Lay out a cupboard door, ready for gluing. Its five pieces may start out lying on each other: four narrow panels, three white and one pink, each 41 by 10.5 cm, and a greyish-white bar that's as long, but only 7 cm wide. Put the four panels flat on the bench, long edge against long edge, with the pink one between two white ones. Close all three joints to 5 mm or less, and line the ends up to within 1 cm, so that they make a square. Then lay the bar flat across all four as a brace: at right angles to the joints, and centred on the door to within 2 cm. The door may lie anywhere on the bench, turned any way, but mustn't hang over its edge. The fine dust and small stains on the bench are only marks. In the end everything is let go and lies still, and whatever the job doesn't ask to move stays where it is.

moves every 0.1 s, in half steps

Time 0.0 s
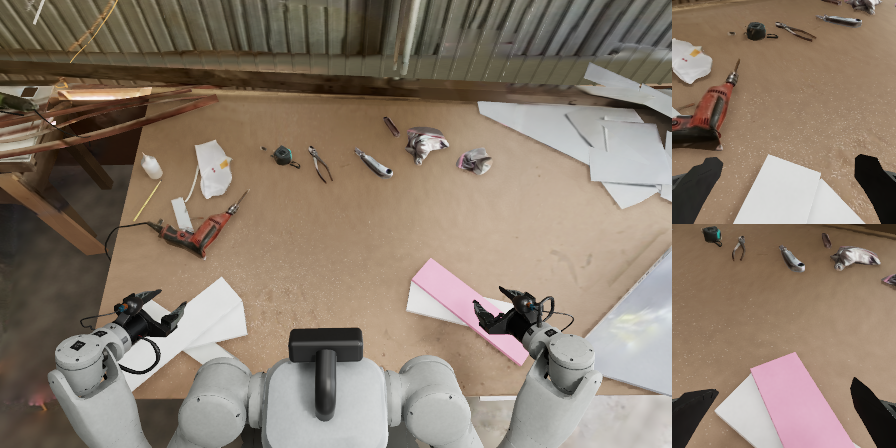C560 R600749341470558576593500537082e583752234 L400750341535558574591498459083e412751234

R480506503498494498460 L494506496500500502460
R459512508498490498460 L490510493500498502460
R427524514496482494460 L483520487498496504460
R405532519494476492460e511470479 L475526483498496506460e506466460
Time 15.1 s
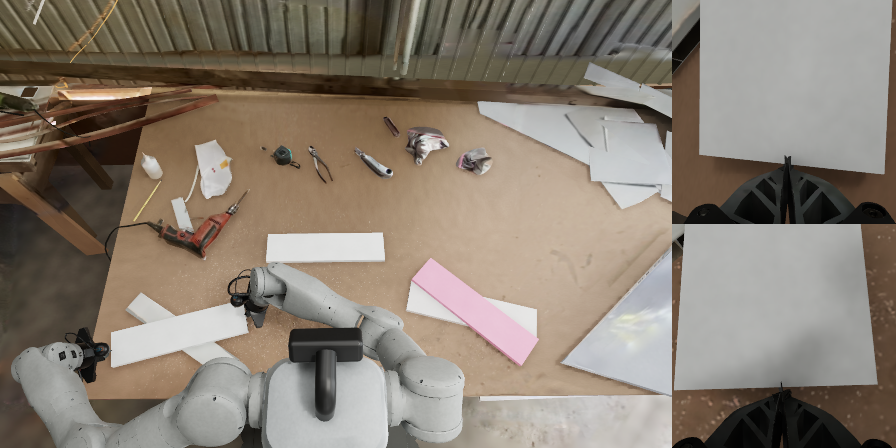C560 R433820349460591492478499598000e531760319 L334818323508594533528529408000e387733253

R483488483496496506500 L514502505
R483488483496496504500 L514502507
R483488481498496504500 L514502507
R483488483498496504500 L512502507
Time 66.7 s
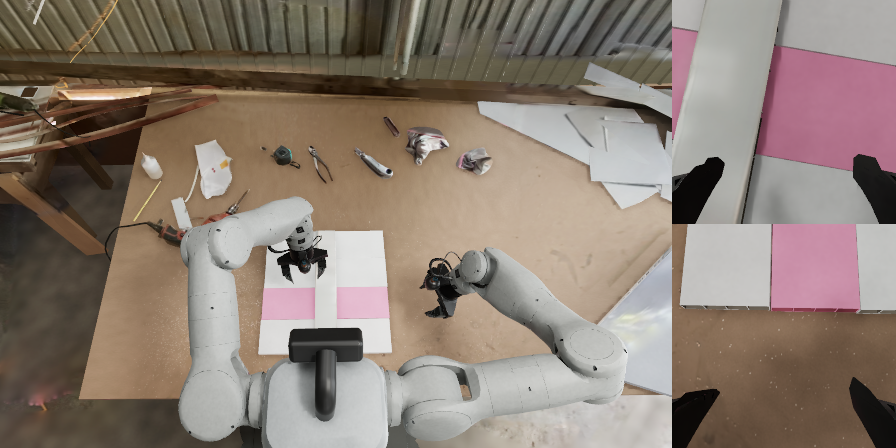C560 R569791350461592500499500600081e617688286 L478801371507595469403500476081e441685343

L370470501496452498500
L370474499496452498500
L370476499496452498500
L370476499496452498500e391498448
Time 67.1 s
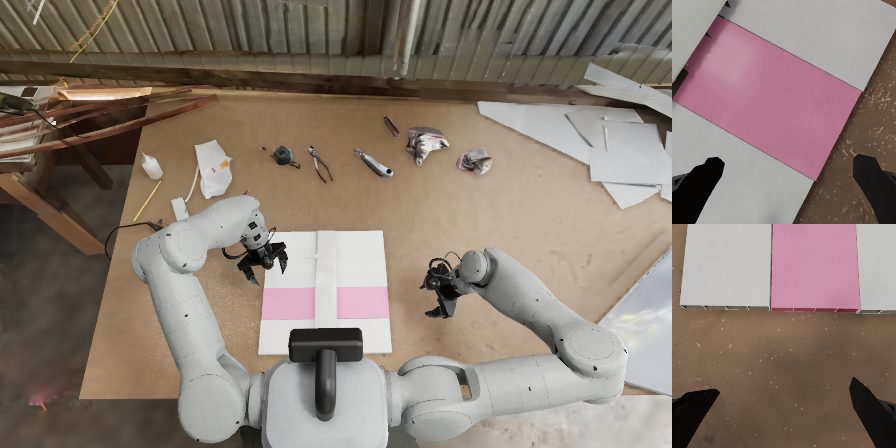C560 R569791350461592500499500600081e617688286 L452796371518594470416499446081e421681336

L374478499496454496500e395506444
L386480499496454494500
L402484500498462496500
L418486501500470498500
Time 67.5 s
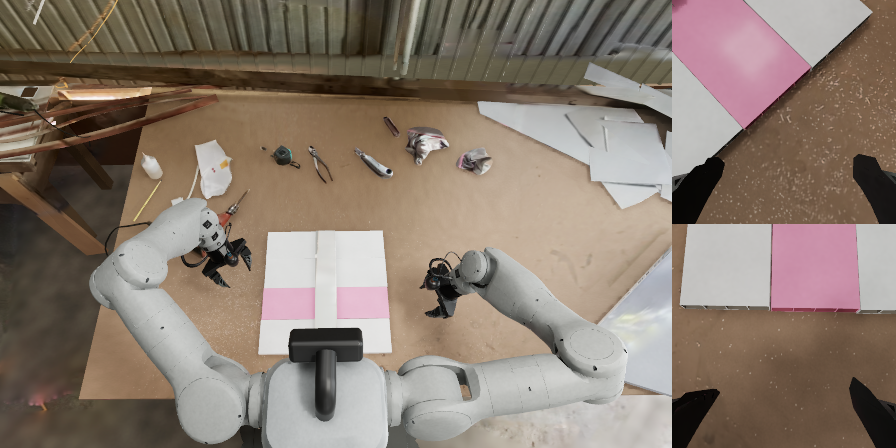C560 R569791350461592500499500600081e617688286 L430792370529592475435500424081e405681326

L446488501500480498500
L462492504500486498500e471510478
L482496503500492500500e483510487
L494500504
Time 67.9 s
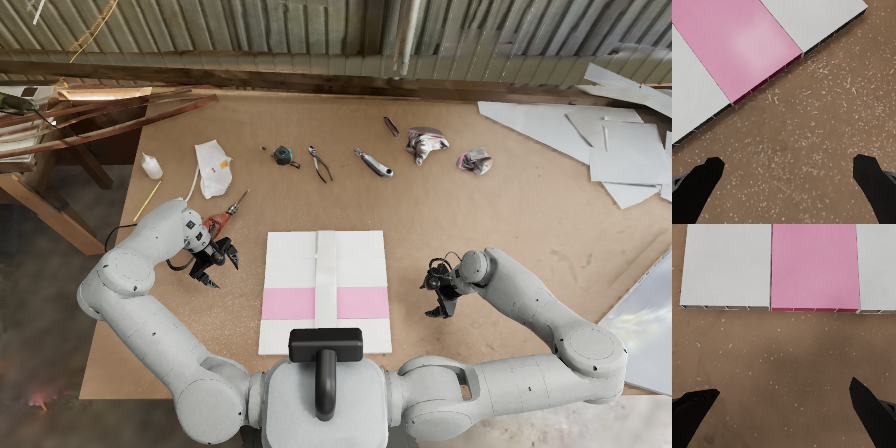C560 R569791350461592500499500600081e617688286 L424791370531592477441500419081e400683323

hold
hold
hold
hold
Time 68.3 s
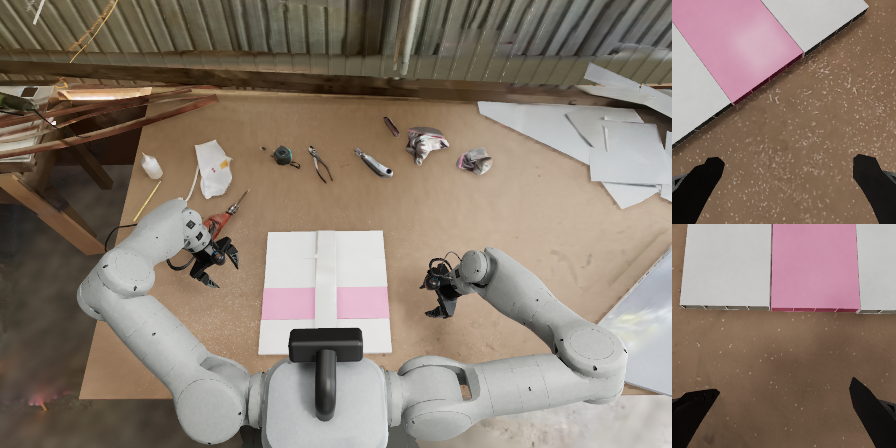C560 R569791350461592500499500600081e617688286 L424791370531592477441500419081e400683322

hold
hold
hold
hold
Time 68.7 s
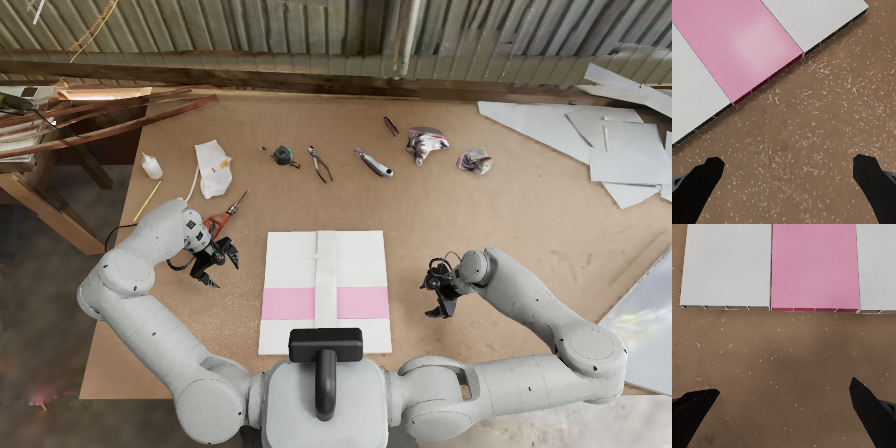C560 R569791350461592500499500600081e617688286 L424791370531592477441500419081e400683323

hold
hold
hold
hold
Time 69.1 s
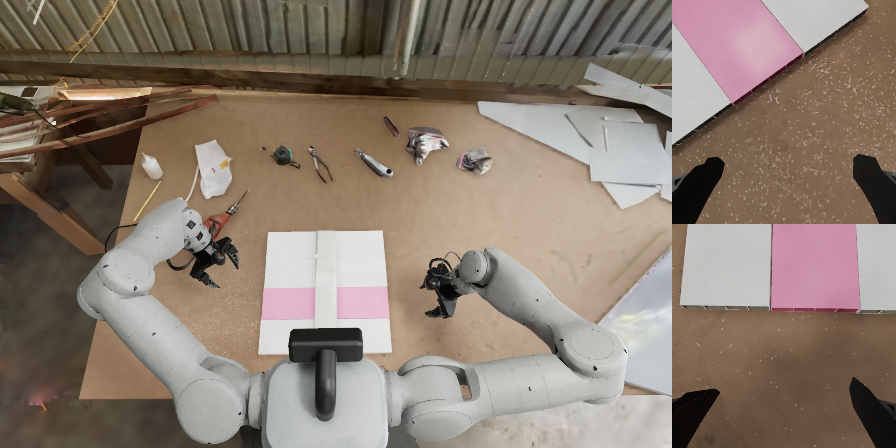C560 R569791350461592500499500600081e617688286 L424791370531592477441500419081e400683323

done
